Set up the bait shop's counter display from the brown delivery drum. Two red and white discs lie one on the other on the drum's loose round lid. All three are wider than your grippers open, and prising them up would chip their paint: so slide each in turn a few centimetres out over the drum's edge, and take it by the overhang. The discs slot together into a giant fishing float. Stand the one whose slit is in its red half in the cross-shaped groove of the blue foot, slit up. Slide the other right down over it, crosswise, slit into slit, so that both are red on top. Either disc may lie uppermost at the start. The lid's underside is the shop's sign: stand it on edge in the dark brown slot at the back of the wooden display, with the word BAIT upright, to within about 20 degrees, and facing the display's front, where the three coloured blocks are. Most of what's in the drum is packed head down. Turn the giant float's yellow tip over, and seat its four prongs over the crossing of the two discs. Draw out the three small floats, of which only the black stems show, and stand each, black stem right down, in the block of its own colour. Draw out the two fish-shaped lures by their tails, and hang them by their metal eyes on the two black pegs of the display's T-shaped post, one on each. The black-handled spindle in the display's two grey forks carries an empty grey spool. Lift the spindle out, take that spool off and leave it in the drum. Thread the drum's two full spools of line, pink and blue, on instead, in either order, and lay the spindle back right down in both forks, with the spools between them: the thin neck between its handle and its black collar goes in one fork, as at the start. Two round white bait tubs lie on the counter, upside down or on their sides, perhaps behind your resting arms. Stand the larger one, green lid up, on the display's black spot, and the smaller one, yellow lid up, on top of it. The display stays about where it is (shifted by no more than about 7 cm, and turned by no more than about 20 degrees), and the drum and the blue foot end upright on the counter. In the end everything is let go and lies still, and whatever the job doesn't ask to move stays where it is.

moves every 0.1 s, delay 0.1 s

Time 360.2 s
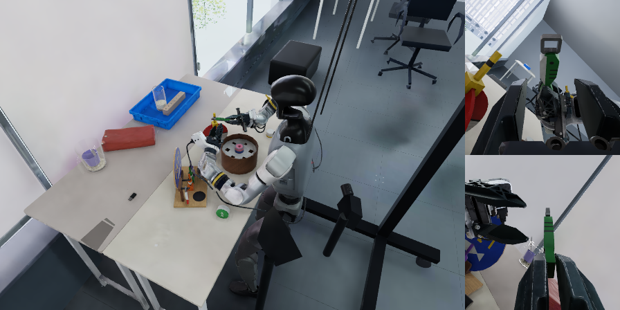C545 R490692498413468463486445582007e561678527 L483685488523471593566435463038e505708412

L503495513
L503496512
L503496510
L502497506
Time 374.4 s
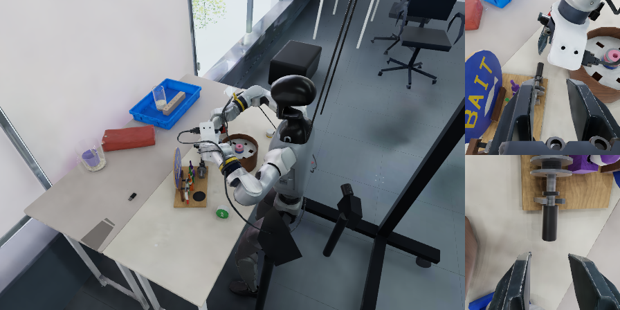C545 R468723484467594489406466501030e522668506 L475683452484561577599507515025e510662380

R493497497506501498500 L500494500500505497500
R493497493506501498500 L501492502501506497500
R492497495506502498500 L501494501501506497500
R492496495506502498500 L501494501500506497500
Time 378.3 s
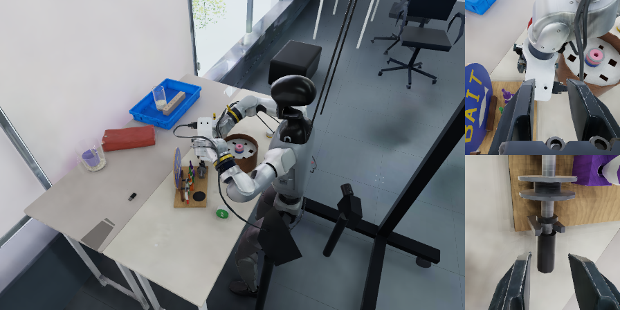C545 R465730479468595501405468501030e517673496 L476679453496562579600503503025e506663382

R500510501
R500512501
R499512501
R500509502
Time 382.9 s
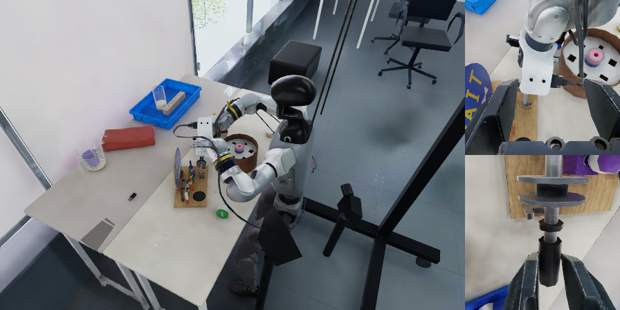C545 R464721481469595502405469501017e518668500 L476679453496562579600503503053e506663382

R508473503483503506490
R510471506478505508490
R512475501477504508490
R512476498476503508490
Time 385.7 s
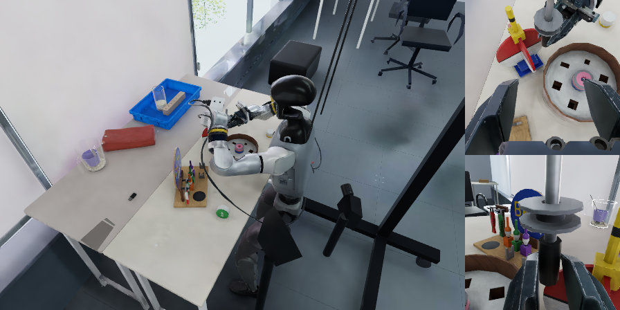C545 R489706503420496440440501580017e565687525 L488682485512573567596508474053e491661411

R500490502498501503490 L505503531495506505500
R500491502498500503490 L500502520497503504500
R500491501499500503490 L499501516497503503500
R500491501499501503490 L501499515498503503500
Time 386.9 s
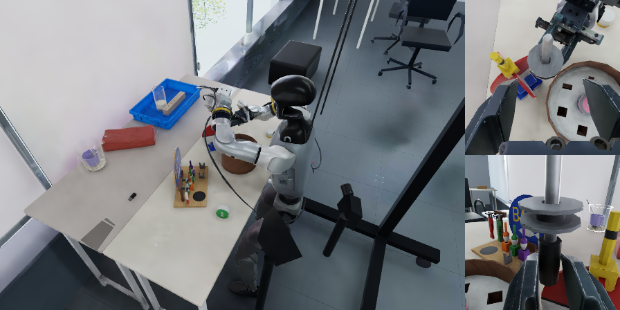C545 R489705503420494440440501580017e565688525 L492684500517579559592509461053e492657429

R500493501 L499498504e501502505
R500494500 L499496501
R500494500 L499497500
R500495500 L499498500
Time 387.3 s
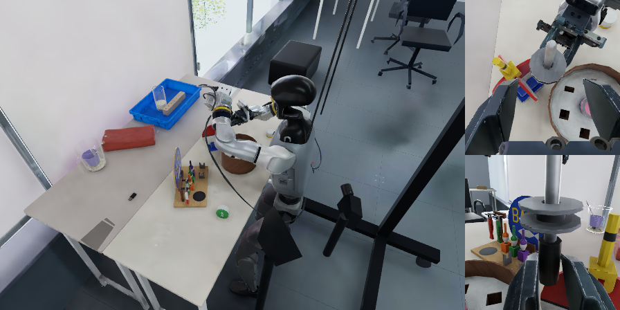C545 R489705503420494440440501580017e565688525 L492684500517579560592510461053e493657430

R500495500 L499498500
R500495501 L499498500
R500495501 L499498500
R500495501 L499498500
R500495501 L499498500
R500495501 L499498500
R500496501 L499498500
R500497500 L499498500
L499498500
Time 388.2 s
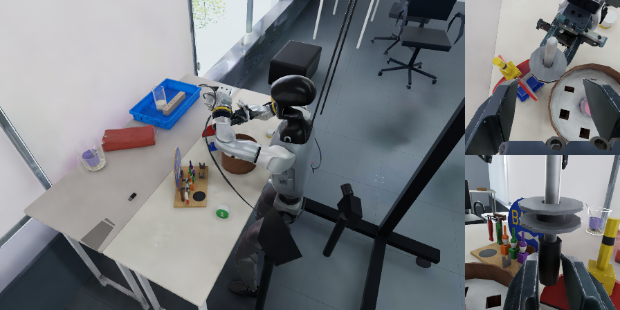C545 R489704503420493441440500580017e565688525 L492684500516579560592510461053e493657430

L500498500
L500498500
L499498500
L500498500
L500498500
L499498500
L500498500
L500498500
L500498500
L500498500
L500498500
L499498500
L499498500
L500502504
L501507508
L502510510
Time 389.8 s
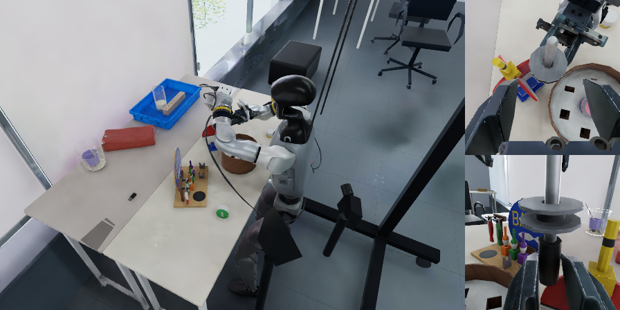C545 R489704503420492440440500580017e565688525 L493685501516579559591511460053e493658431

L501512510499499501500
L501511510
L501510509
L499508507
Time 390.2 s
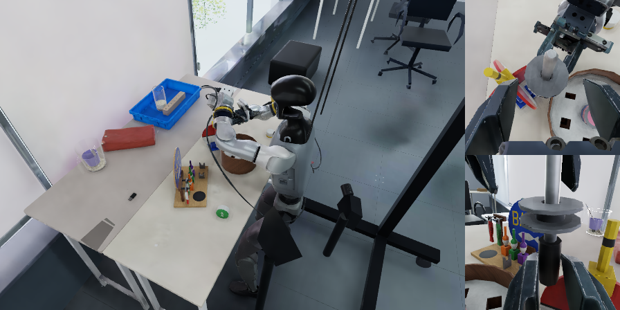C545 R489704503420492440440500580017e565688525 L494689505516579559591510460053e493660434

L498505504
L499505504
L500506504
L500507505500499500500
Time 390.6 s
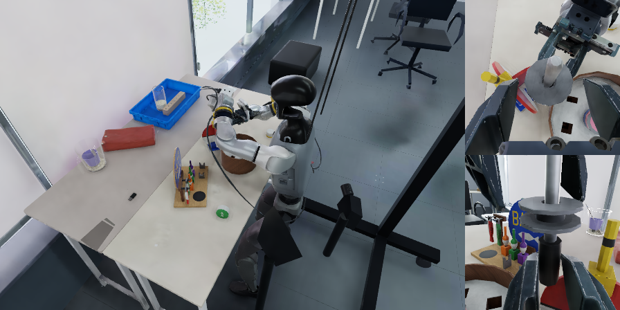C545 R489704503420492440440500580017e565688525 L494690506516579559591511461053e493661435

L499506505
L499504504
L499502502
hold
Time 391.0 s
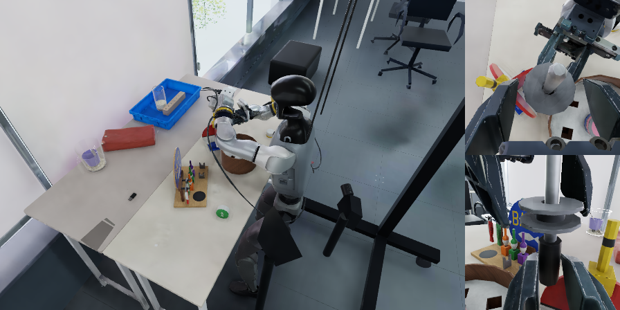C545 R489704503420492440440500580017e565688525 L494692507516579559592510462053e494662436

hold
L499500500499500501460
L499500500499500501460
L500500500499500501460
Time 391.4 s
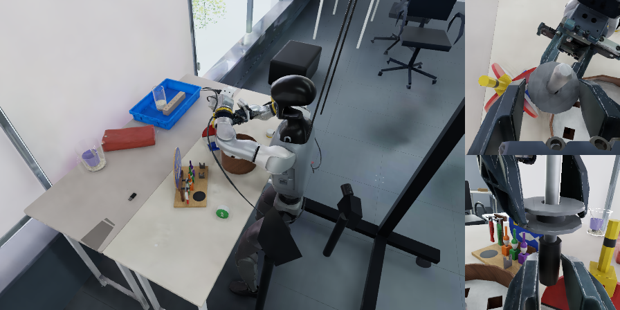C545 R489704503420492440440500580017e565688525 L494692507516579559592510462040e494662436

L500500501500500501460
L500500500500500501460
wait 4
L501494500
L501489500
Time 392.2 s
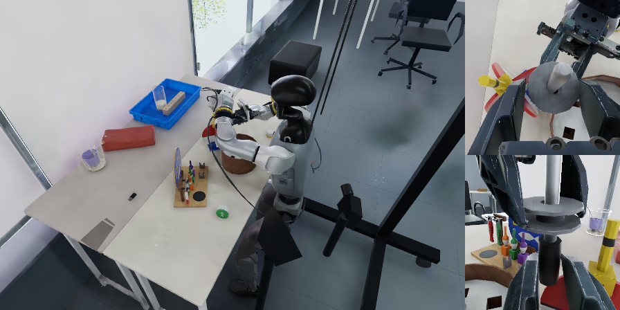C545 R489704503420492440440500580017e565688525 L494691508515580559592511462040e494660436

L502482501
L503478501
L503476501
L503476501
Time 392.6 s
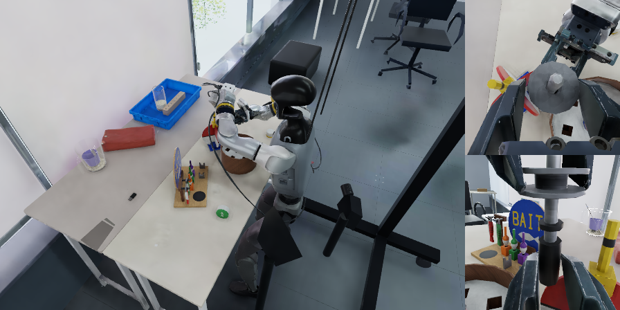C545 R489704503420492440440500580017e565688525 L495684508514580559592512462040e496656437

L503476501
L502476501
L508477498502503498490
L513479494505505497490
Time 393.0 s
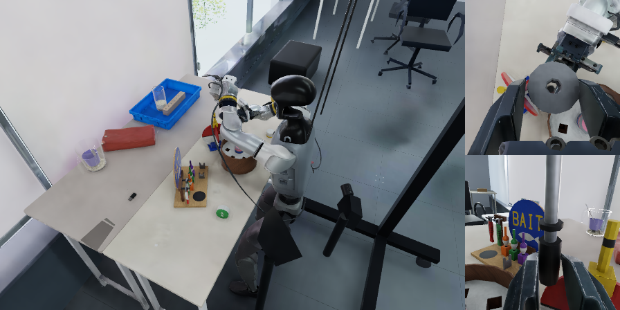C545 R489704503420492440440500580017e565688525 L496675508516578560591511461040e496653436

L522492487508508495490
L532505483508511493490
L535513482507512493490
L533518485503509496490
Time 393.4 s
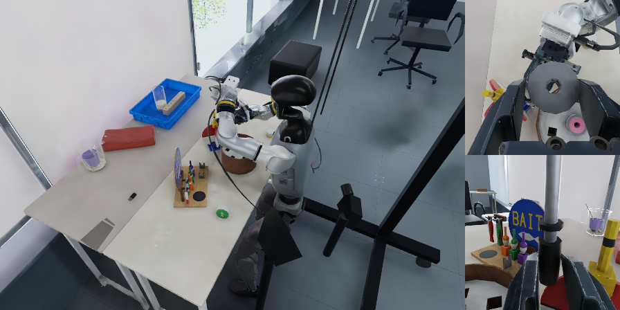C545 R489704503420492440440500580017e565688525 L505678502528572564588508453040e493658432

L528525486499506497490
L525531487496504498490
L517522491497502499490
L512524493496500500490
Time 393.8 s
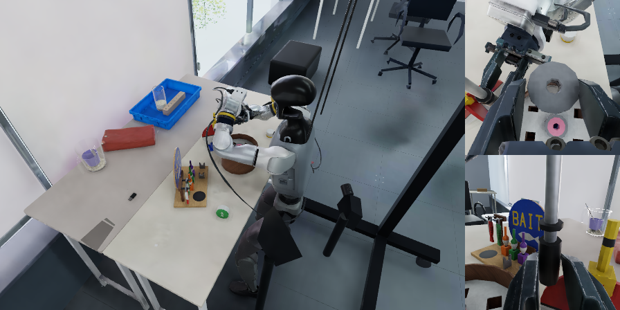C545 R489704503420492440440500580017e565688525 L511687498531574560586505450040e491665429

L509530495494499500490
L509539494492499499490
L507529496494499500490
L503527498498500500490
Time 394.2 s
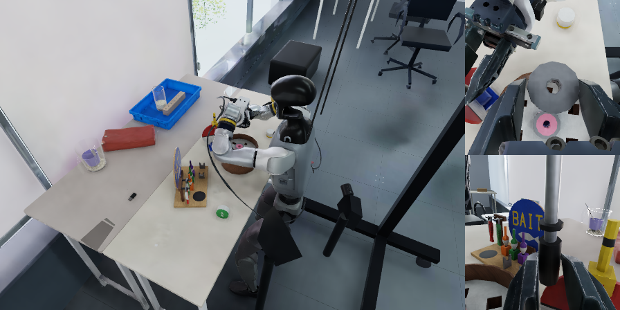C545 R489704503420492440440500580017e565688525 L513698497529578555588501452040e490671429

L499525500
L497526501502501500490
L496521502
L498517502503500500490
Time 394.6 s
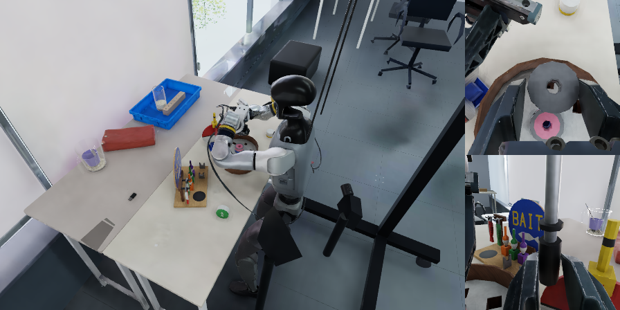C545 R489704503420492440440500580017e565688525 L512707496530578556588501452040e490677428

L499512502
L500509502
L500508502
L501508501
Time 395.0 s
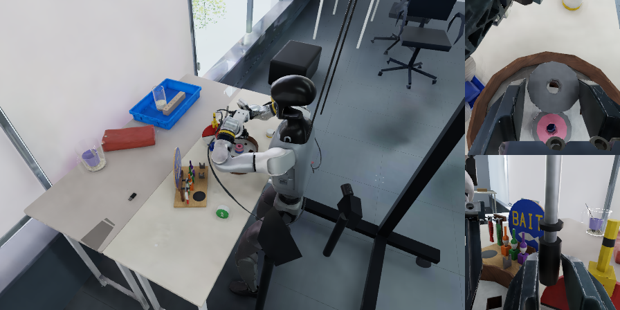C545 R489704503420492440440500580017e565688525 L512711497529577557588502452040e490680426

L501508501
L501508501
L501507501
L502504501
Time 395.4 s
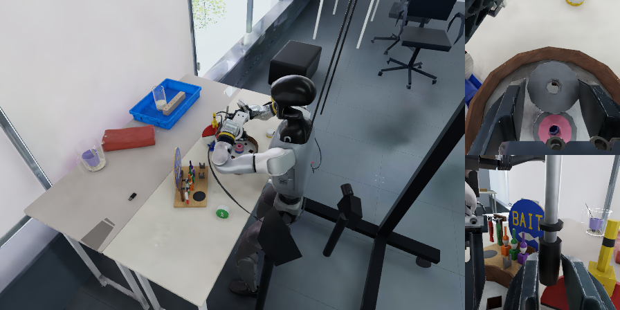C545 R489704503420492440440500580017e565688525 L512714497529577557588502452040e491681426

L502501500
hold
L502500500
L502500501
L502500501
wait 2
L502500501
hold
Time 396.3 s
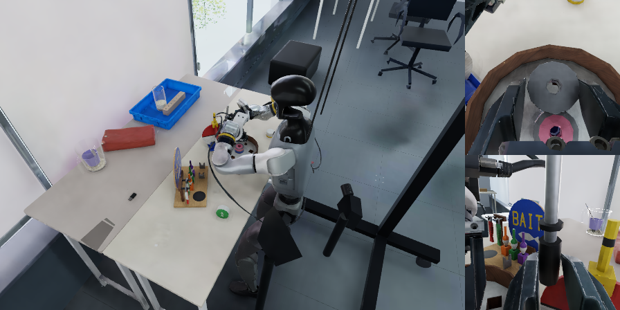C545 R489704503420492440440500580017e565688525 L512714497529577557588502452040e491682426

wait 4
L501502501
L503504502
L503505503
L502506503
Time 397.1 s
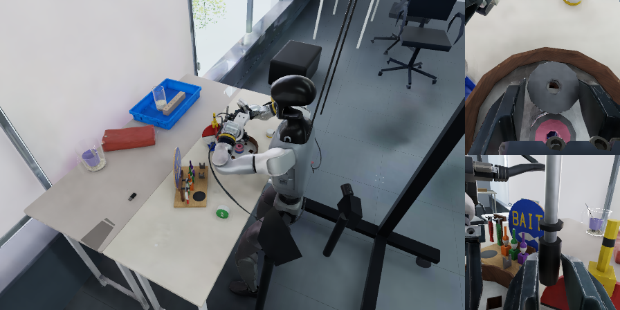C545 R489704503420492440440500580017e565688525 L513715497530576557587502451040e491682426

L501506503
L501505502
L500506502
L500507501
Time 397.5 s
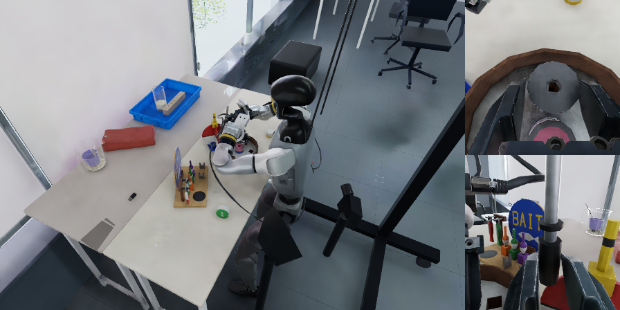C545 R489704503420492440440500580017e565688525 L514717498530576557587502452040e492684427

L500507501
L499507500
L499507500
L499507500
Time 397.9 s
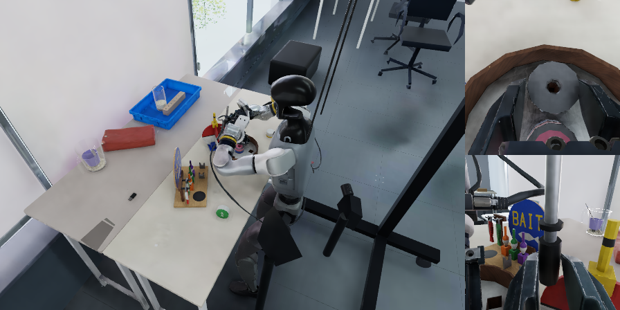C545 R489704503420492440440500580017e565688525 L514720498530576557587502452040e492685427

L499507500
L499507500
L499507500
L500507500
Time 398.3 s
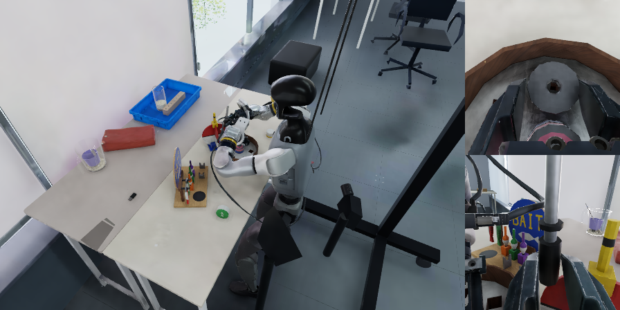C545 R489704503420492440440500580017e565688525 L514722498530577557588502452040e492686426

L500505500
L500502500
hold
hold
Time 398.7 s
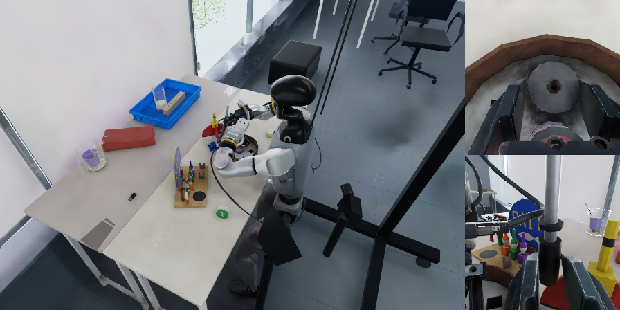C545 R489704503420492440440500580017e565688525 L514723498530576557588502452040e492687426

L500501500499500500514
L500501500499500500512
L500501500499500500510
hold
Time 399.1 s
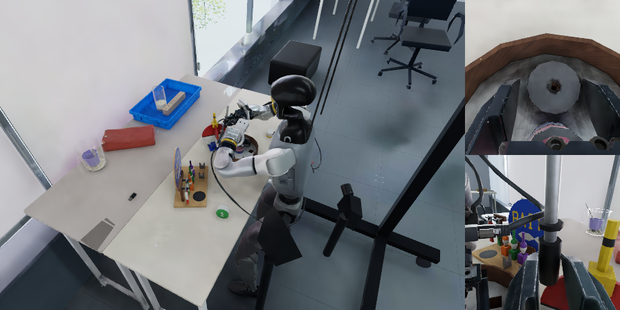C545 R489704503420492440440500580017e565688525 L514723498530576557588501452051e492687426

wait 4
L499495499
L498490498
L498483495
L499477493
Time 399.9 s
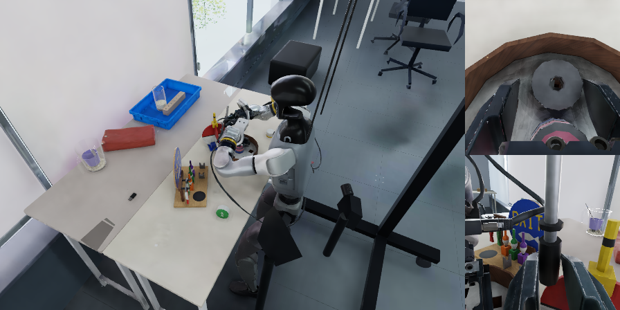C545 R489704503420492440440500580017e565688525 L512720497529577557588502452051e492684426

L498474491
L498473491
L494479483
L492486477
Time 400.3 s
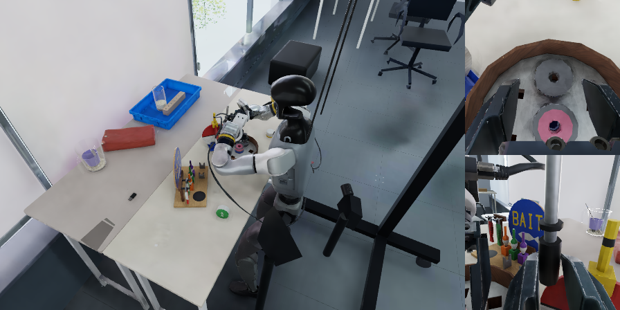C545 R489704503420492440440500580017e565688525 L511713494529577557588502452051e490681423

L493493481
L498499485
L498503487
L495504485
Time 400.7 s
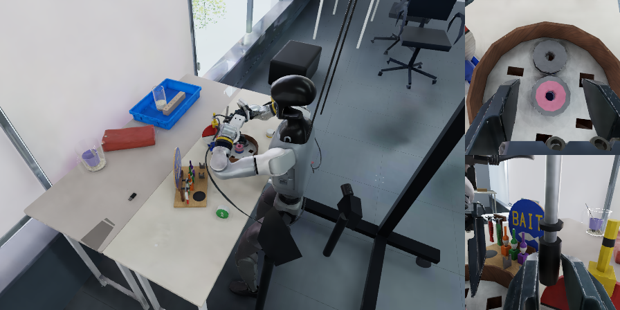C545 R489704503420492440440500580017e565688525 L508712487530577556588501452051e490680416

L495504488
L497504490
L497504492
L497504493
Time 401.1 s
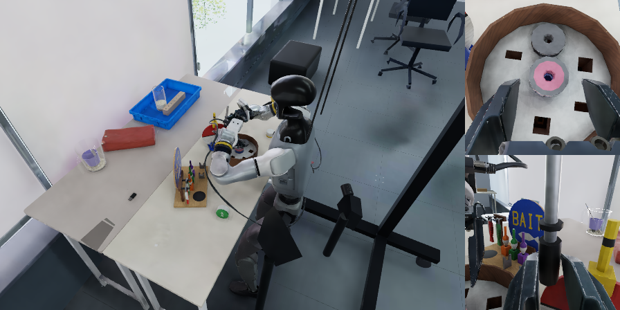C545 R489704503420492440440500580017e565688525 L506713484530577557588501452051e490680412

L497504493
L497503492501500501500
L498503494
L499502497
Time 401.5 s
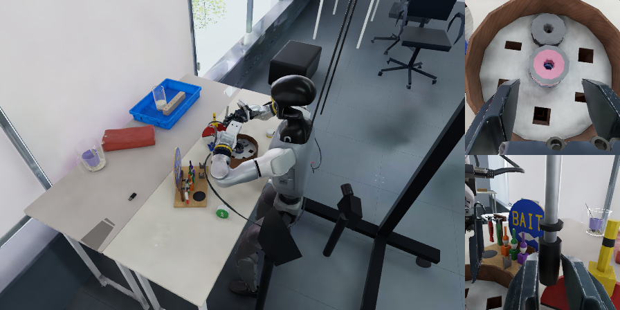C545 R489704503420492440440500580017e565688525 L505714481529577557588502452051e490680410

hold
hold
hold
L501503501
L502505503
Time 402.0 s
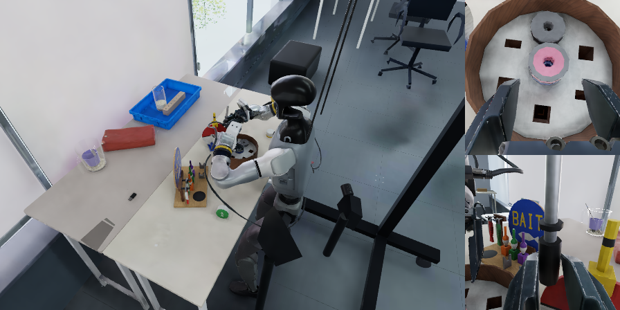C545 R489704503420492440440500580017e565688525 L506714481530577557588502452051e490681409

L502506504
L502507505
L501507505
L501507506
